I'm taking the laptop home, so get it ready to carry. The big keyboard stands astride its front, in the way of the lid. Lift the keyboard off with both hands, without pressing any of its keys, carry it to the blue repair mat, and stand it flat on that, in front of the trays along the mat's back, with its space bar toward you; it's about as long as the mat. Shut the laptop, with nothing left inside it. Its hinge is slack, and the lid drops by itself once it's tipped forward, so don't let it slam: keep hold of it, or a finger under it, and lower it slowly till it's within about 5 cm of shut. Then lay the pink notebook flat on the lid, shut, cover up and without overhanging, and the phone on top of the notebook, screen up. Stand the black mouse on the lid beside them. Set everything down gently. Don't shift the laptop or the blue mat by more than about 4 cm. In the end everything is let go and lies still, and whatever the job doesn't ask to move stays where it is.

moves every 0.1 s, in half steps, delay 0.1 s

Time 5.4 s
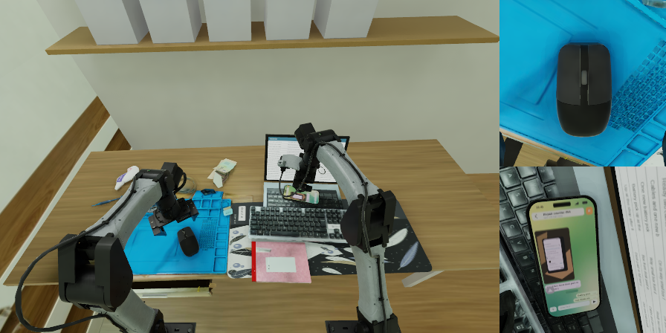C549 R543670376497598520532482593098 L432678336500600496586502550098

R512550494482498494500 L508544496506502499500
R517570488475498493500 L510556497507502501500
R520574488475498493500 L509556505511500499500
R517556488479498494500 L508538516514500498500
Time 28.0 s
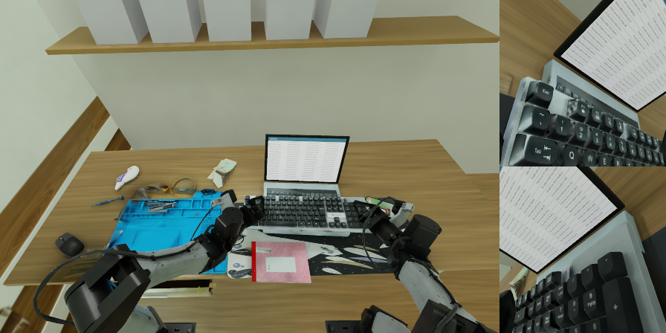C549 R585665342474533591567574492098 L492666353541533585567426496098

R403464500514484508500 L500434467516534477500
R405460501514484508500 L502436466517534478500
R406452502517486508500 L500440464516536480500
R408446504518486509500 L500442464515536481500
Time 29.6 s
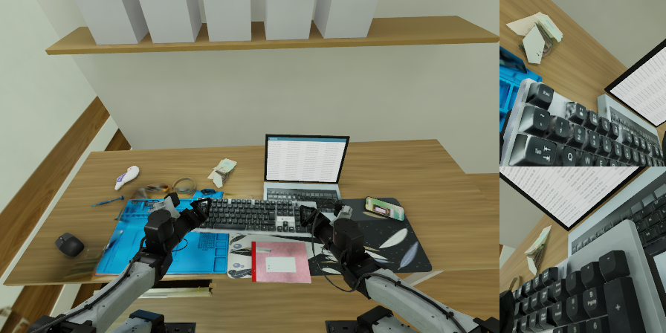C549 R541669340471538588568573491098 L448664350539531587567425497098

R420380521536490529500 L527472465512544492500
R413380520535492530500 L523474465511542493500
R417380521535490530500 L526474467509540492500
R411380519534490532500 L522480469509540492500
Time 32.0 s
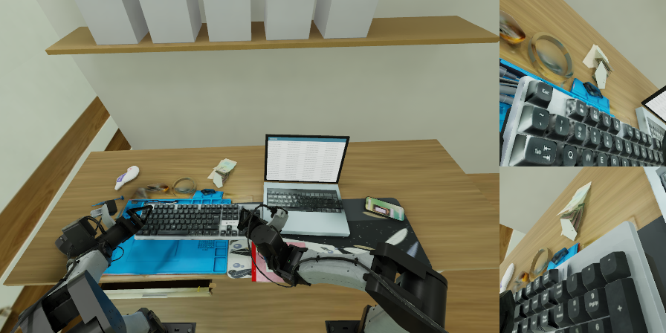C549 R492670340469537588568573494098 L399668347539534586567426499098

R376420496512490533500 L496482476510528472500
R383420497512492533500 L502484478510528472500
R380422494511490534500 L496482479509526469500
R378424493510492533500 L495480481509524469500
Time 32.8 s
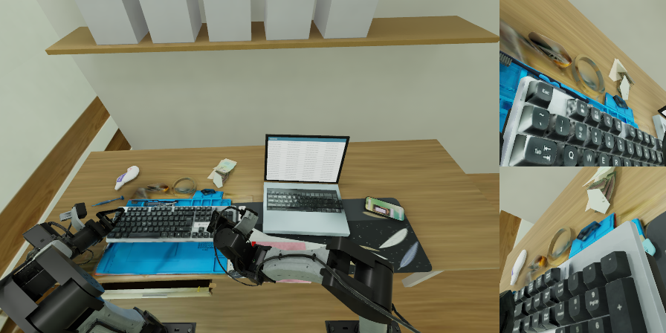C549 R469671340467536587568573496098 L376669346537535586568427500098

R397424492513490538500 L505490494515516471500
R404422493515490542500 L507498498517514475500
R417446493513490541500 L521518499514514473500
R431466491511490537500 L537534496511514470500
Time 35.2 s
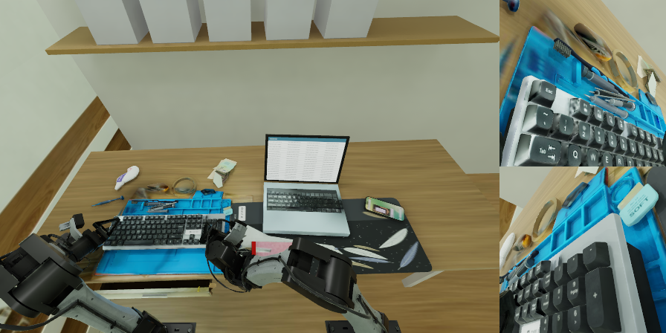C549 R463688339464536586567574497098 L366686346538536586568426501098

R531488506502506497500 L491506493502502491500
R528488510502506497500 L495504493502504491500
R524486511502506497500 L501504493502504491500
R518486512502506497500 L509504492503504490500
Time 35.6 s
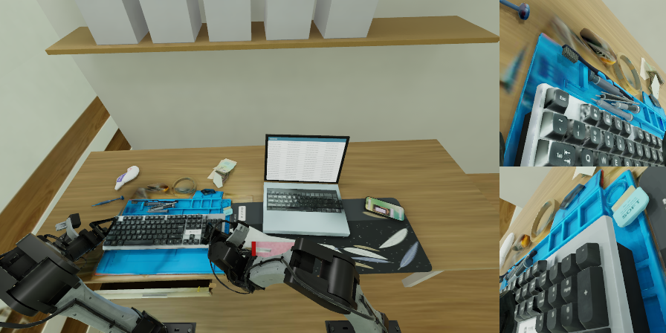C549 R465688338464536586568573497098 L364686346537536585568427501098

R517486514504506498500 L512506492503502490500
R517486514504506498500 L511506493503502490500
R517486514502506497500 L511504493503502490500
R514486514502506497500 L511504493502502491500
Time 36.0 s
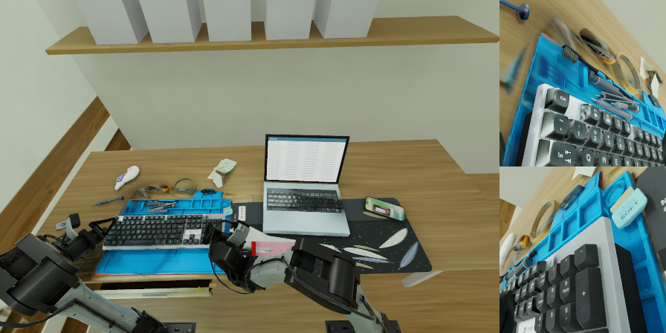C549 R465688339465536586568573497098 L364686346538535585567426501098

R510488510 L509502495502502494500
R506492505 L508500496
R503496502 L505502497
L504504498
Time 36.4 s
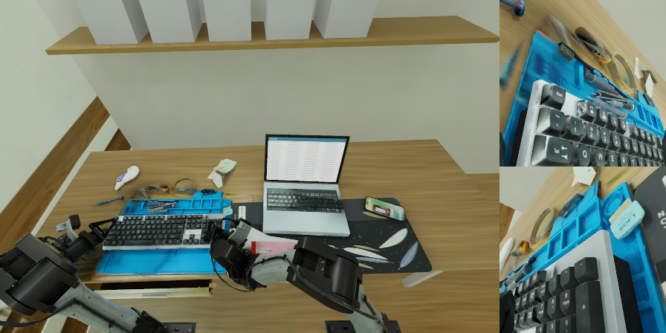C549 R467687340466536587569573496098 L365686346540533586566425499098

L502504497
R499496502 L501504498
R497496500
R497496500
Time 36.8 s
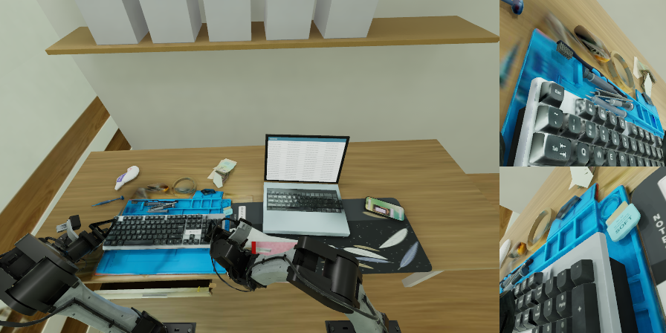C549 R467687340467536587569572496098 L365686345540533585565424499098

R496496499
R496496499
R496496499
R496496499
R497496500
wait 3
R501492498 L497494500
R503486500 L496488499
R507470498 L492470501
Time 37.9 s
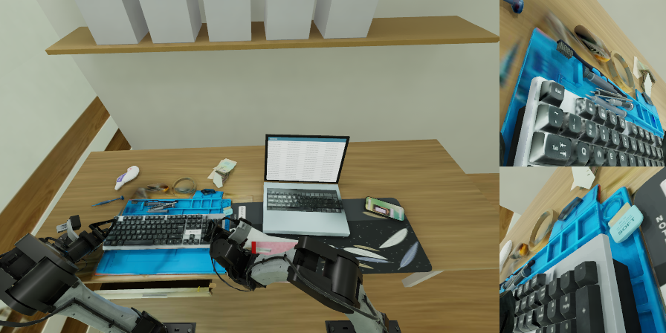C549 R467686340467536587569573496098 L365686345540533585564424499098

R511460499 L486452502
R516440500 L481420505
R518430499 L479396507503500505500
R523434500495498491500 L500384513505504507500
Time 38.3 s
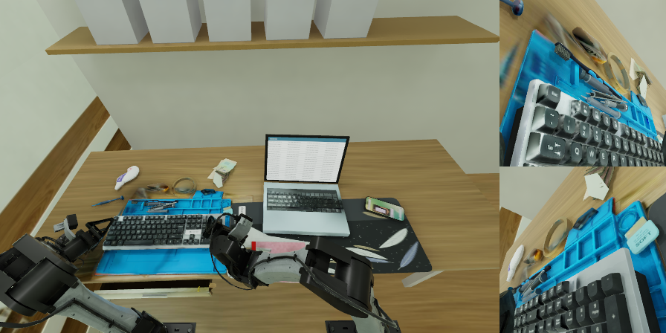C549 R468675339466534588567574497098 L363681345541534585563422501098

R526440500491496485500 L520380516508506509500
R531470499486492476500 L550400527510512510500
R534496496481488469500 L571418536510516510500
R529518495479488468500 L570438537509514507500
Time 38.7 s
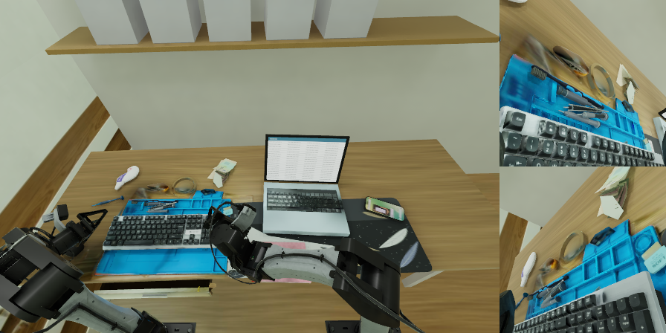C549 R472662340467537587569572496098 L367668348543533584566425496098

R529534492478486467500 L573454537509514507500
R531538489478484467500 L570462537511512509500
R534538489476484466500 L574462546514514511500
R526530490480486474500 L556464539513512513500
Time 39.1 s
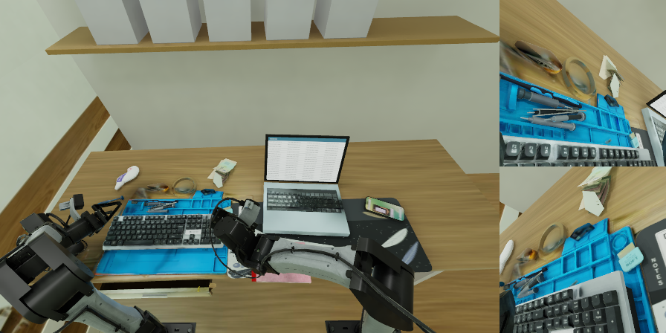C549 R477664340469549582579561493098 L380667353550532581565425489098

R525528491479486475500 L552462541516510515500
R526530490477486474500 L555462541516510515500
R533530490475486473500 L569462545518512516500
R527524491479488478500 L555462541516510515500
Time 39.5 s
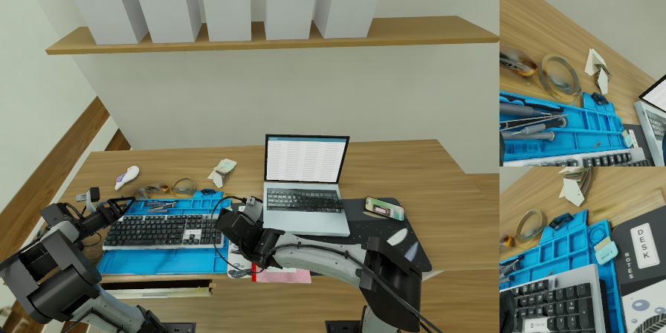C549 R481666339472559576586551492098 L391666358556530577566427480098

R527524488478486480500 L551462543518508516500
R527526488473486479500 L552462544518508516500
R533526488471484479500 L565462546518510516500
R526524490475488483500 L555460541517508514500
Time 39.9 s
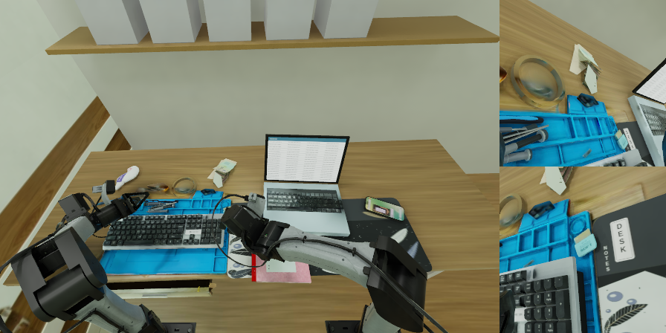C549 R485667339474568569590542491098 L401665364561528574566430472098

R530526485474488482500 L552460541519506515500
R529526482471486482500 L553460542520506513500
R534526483468486480500 L566460549522508515500
R528526487472488483500 L553460542520506513500
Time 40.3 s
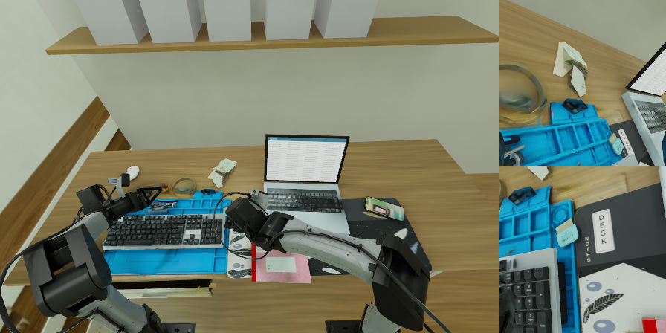C549 R490668339477577560593535491098 L412664369566527570566434464098

R529528482471488482500 L552462544520506511500
R531532481466488481500 L554466545520506511500
R536532483465488480500 L566470552520508511500
R530534485470490484500 L555474546517506508500
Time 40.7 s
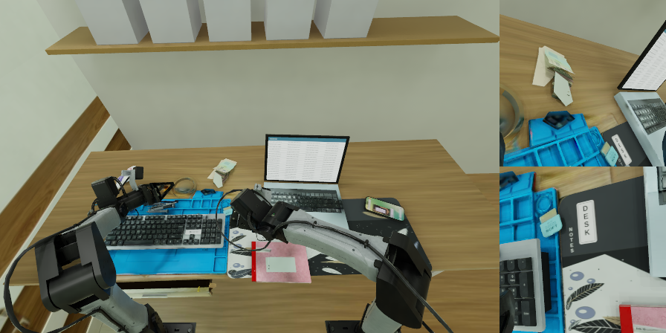C549 R494666338479583551595529492098 L422662373570525567565438455098

R533546480465488480500 L552470551519506508500
R534552476461488479500 L552460557522506507500
R537548479458488479500 L563456565525508510500
R531542481464490481500 L555458553524506509500
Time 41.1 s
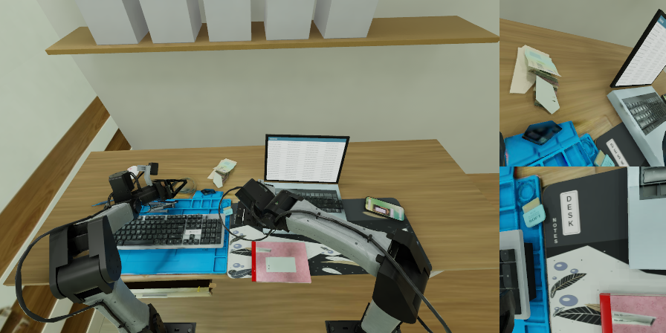C549 R499667338483590541597522492098 L433663378575524562562440449098

R533544478462490483500 L555458553522504507500
R535548475458490482500 L556458555523504506500
R543550475456492481500 L567458563525506504500
R536546477462494483500 L556460552522504505500
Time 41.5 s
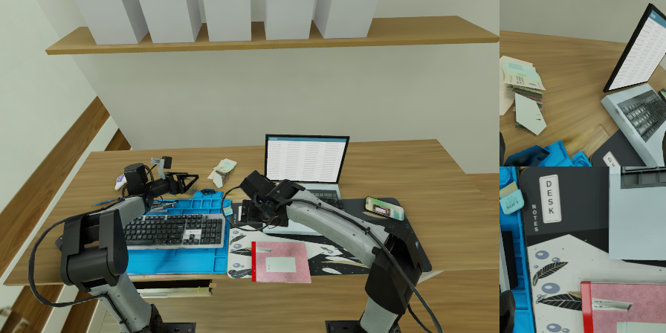C549 R503668338487595529598516492098 L443662384578523558559444442098

R537548473461494485500 L557458550523506503500
R539550470458492485500 L559454554525506504500
R545552475455494482500 L570454563526508503500
R537550476461494485500 L560458550523504503500
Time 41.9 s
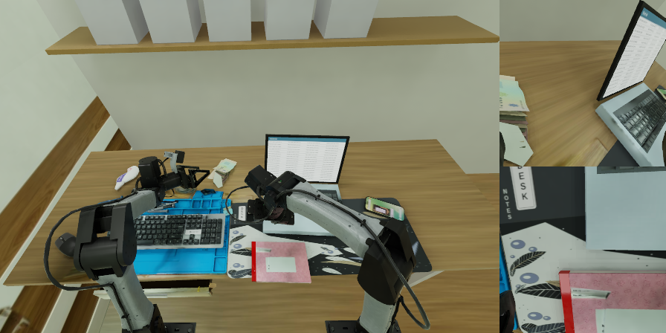C549 R509670337492598516599509492098 L453661389582520553555448435098

R534548473464494487500 L562460547522504502500
R531546471465494490500 L563458550522504502500
R534544473463496489500 L572454560524506501500
R527542478469498491500 L561458548521504499500
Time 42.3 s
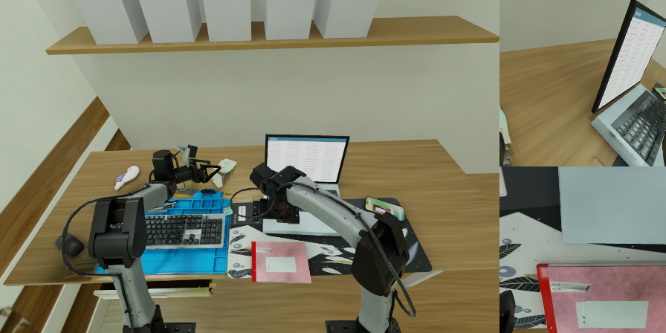C549 R513673336496600506600504494098 L463660395585519549552452429098

R521540476472498490500 L564462545521504499500
R517536475475498493500 L564462548521504499500
R517536478475498493500 L574458558522506497500
R515534481477500494500 L564458545520504498500
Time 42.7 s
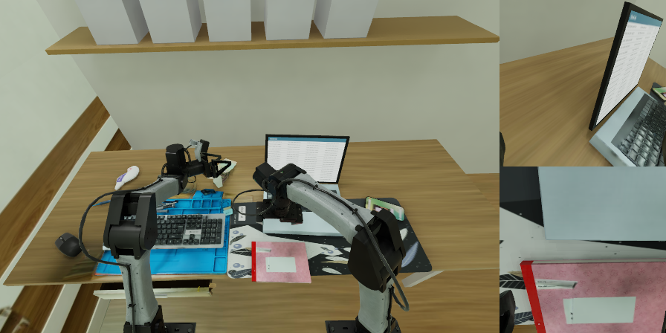C549 R516674336499600501600501494098 L473659401588516545547457423098

R511530483478500495500 L566460542518504496500
R506528482481500495500 L568462543517504498500
R504528482482500496500 L579462552518506496500
R506528482482500496500 L561470538512502497500
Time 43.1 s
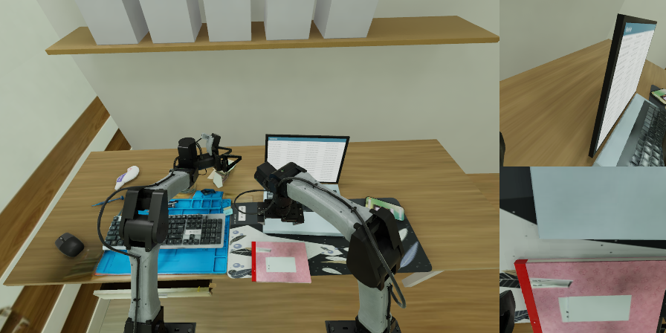C549 R516675336499600499600501495098 L484657407591513540542462418098

R505528484482500496500 L566476529511502499500
R504526485485500496500 L569476532510502497500
R503516490490502497500 L567472535512500497500
R502504494 L577478525510500497500
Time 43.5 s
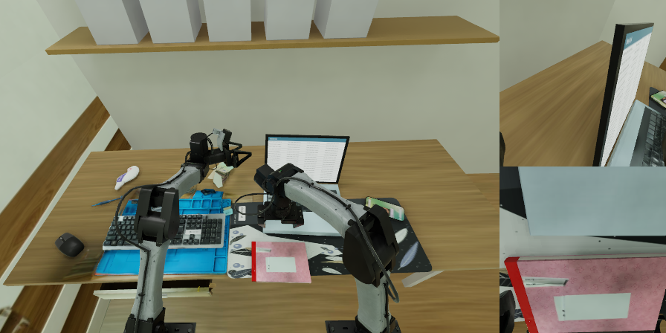C549 R517679334501600492600499495098 L494656411592511537538465414098

R502498497 L580484515507498498500
L562480516507496498500
L557480512507496498500
L548480510504494498500
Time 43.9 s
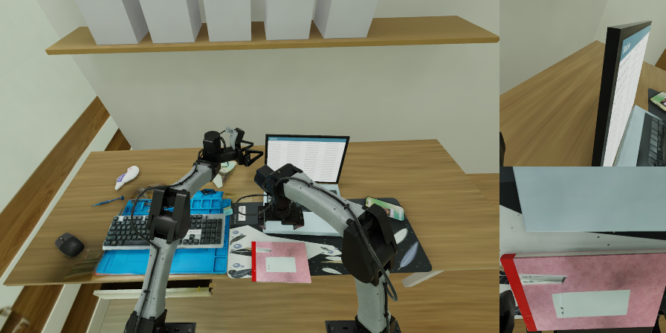C549 R517679333501600491600498494098 L505658411594511534535466413098

L545480510505492497500
L535480510505492497500
L535480507505492497500
L531476509505494497500
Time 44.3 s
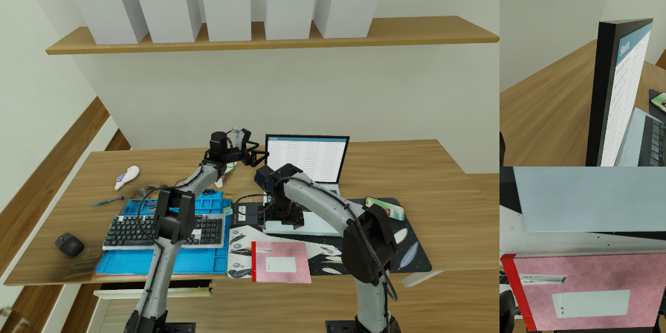C549 R517679333501600491600498494098 L510659411593512534536466413098

L530474511505494497500
L528472510507494495500
L527476508505494497500
L528478507505494497500
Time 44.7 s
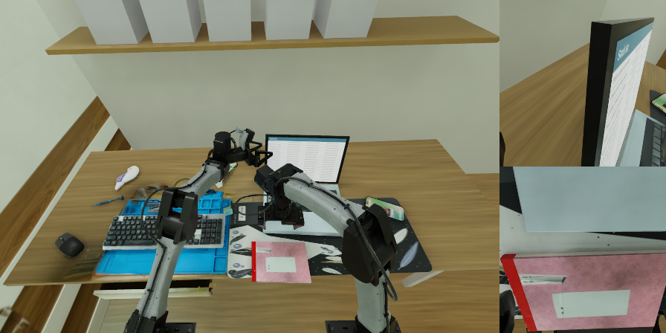C549 R517679333501600491600498494098 L513659411593512534536466413098

L528478507505494497500
L522476507507494495500
L518474509507494495500
L513472510507494495500
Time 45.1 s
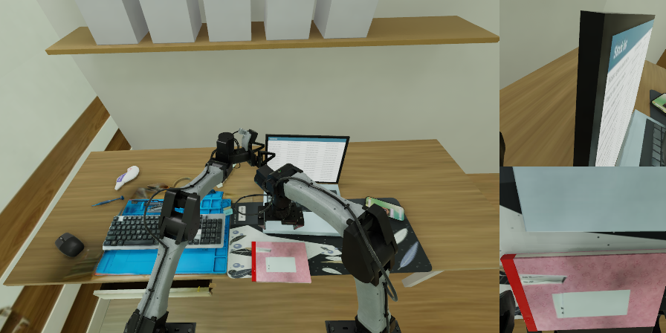C549 R517679333501600491600498494098 L515660410593512534536466413098

L510470510507494495500
L511470509507494495500
L511468509507494495500
L511472506507496495500
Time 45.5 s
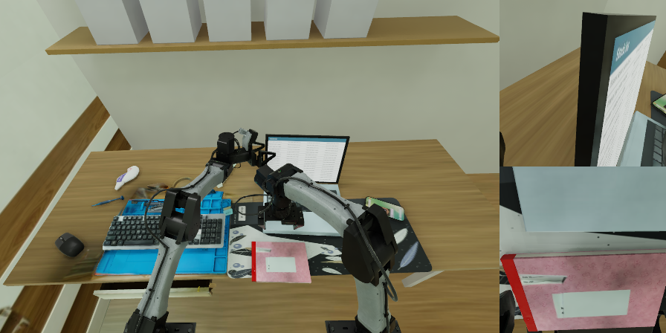C549 R517679333501600491600498494098 L515659411593512536538467414098

L508480503505496497500
L503490502
L499496502
L499496502
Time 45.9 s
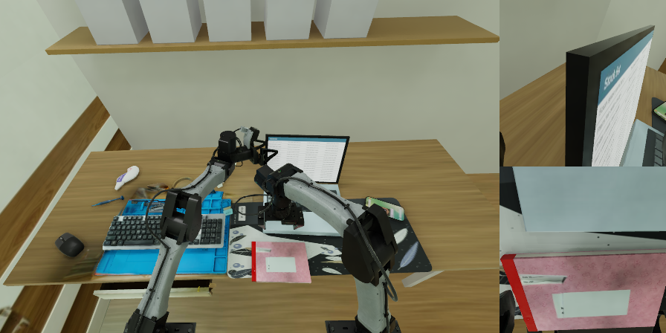C549 R517679333501600491600498494098 L517656411592510537538468413098

hold
hold
hold
hold
R498508499 L498502496502502501460
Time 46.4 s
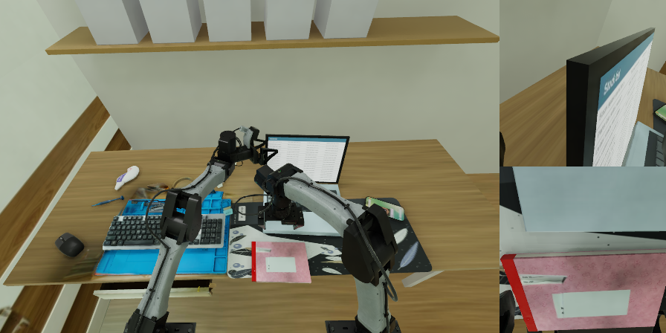C549 R517679333501600491600498494098 L517656412592509537538468413098

R498516499 L498502493503504500460
R498536499 L498502493503504500460
R501556493 L497502495502502501473
R502574491 L497502495502502501482
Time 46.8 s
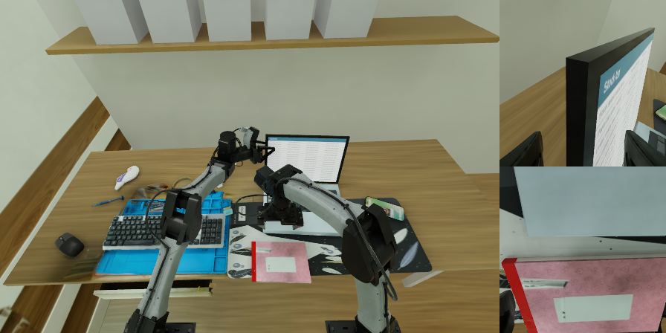C549 R517682333501600491600499494098 L517656412592509537538468413038

R497582495 L498500496502502501495
R494582498 L497498495
R492580501 L498498496
R492572501 L498498496
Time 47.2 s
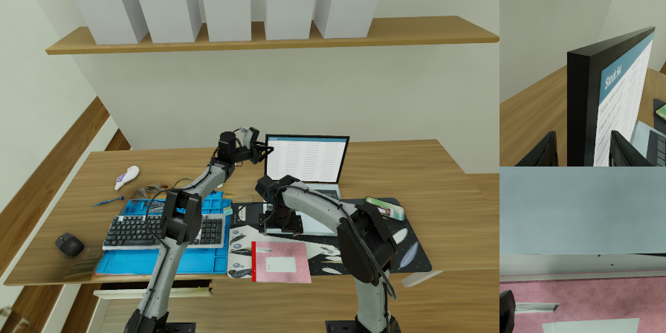C549 R518692332501600492600499493098 L516657411592509537538468413034

R493564499 L498492496
R495552496 L498492496
R498542493 L500492497
R499534492 L500490497
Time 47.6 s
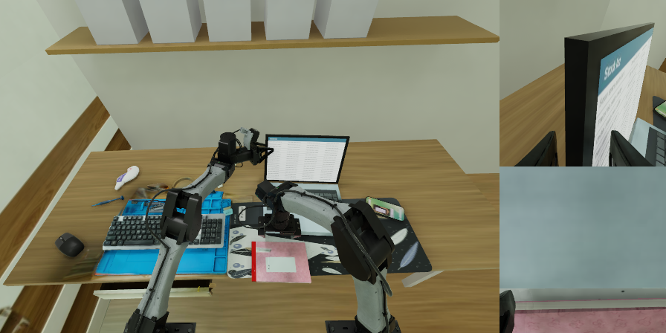C549 R517697334499600494600500493098 L517658411593510536537468413034

R501530488 L501486498
R503528480495498496500 L500486500
R502528471494498495500 L500488500
R501526447490496497500 L498488499
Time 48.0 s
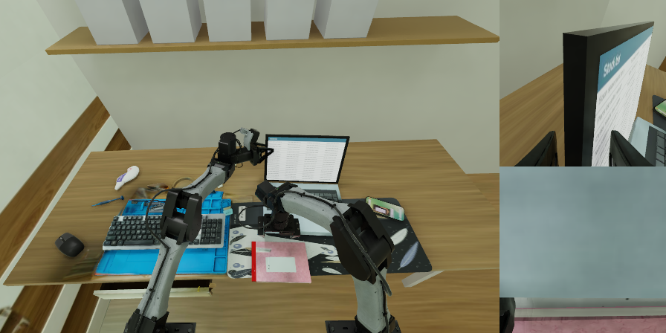C549 R517698333499600493600500493098 L517658411593510536537469413034

R497518429487494497500 L500488500
R498512432490492497500 L499486494506502499500
R499506440490492497500 L499486489507506501500
R501506460491494498500 L497484478516510502500
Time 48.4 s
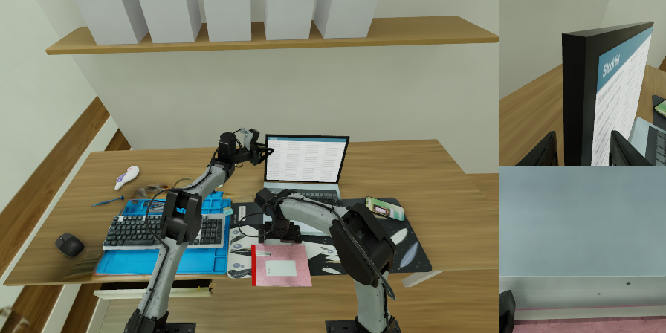C549 R517700327501600491600499495098 L517658410593509535537469412034

R504506472491496498500 L496482466523514503500
R501498488498498499500 L496484453535520504500
R499492504503498500500 L496480443543526506500
R499474504 L495480435547530509500
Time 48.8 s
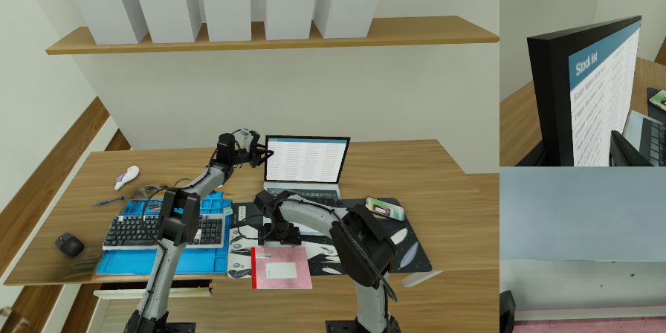C549 R517700326501600490600499496098 L516656405595508530531481407034

R498456503504496501500 L496482428551532510500
R498440493506490499500 L496484425554532512500
R502430481508484499500 L497486423556534513500
R505430471514472496500 L497490423556532516500
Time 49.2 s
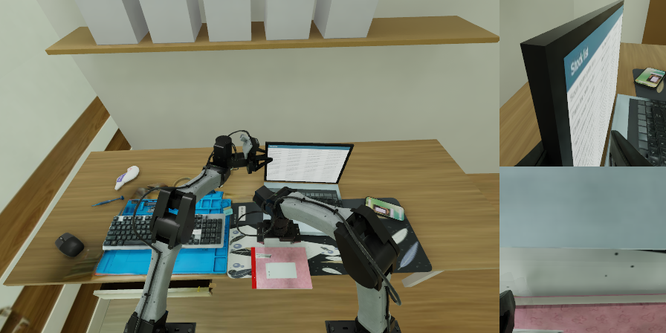C549 R516693328499600494600501496098 L515655395598509518518504402034

R504436465518464494500 L496500421552530518500
R505448458523456490500 L494516421549528521500
R512462453523452487500 L494528424545526523500
R516474454525450484500 L497542423543524526500
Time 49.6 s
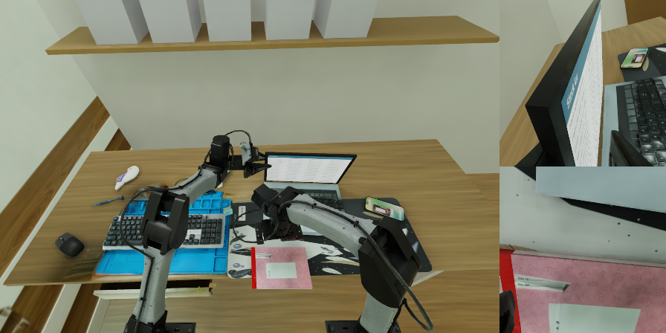C549 R515683322499600505599501514098 L513653385599513510505533406034

R513478462528450484500 L498552422540524529500
R509486469531450484500 L499558420539522531500
R505490474532450482500 L498564422540518534500
R504498475533452480500 L496572428538514535500
